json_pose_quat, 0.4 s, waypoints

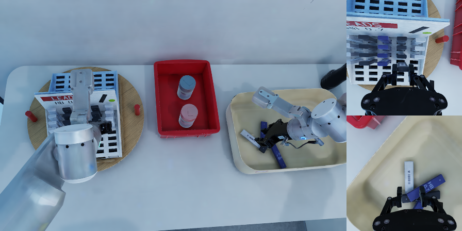R 540 -149 72, 17 23 -96, 76 -65 -2, 31. L 540 323 175, 50 5 -87, 10 -99 0, 19. Camera 300 203 868, 35 -10 -93, -3 -99 10
{"right": {"position": [0.540, -0.149, 0.072], "rotation": [0.069, -0.900, -0.412, -0.127], "gripper": 0.031}, "left": {"position": [0.540, 0.323, 0.175], "rotation": [0.012, -0.965, -0.050, -0.257], "gripper": 0.019}}

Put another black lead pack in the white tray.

{"right": {"position": [0.542, -0.145, 0.062], "rotation": [0.074, -0.900, -0.410, -0.124]}, "left": {"position": [0.541, 0.323, 0.175], "rotation": [0.013, -0.965, -0.050, -0.257], "gripper": 0.007}}
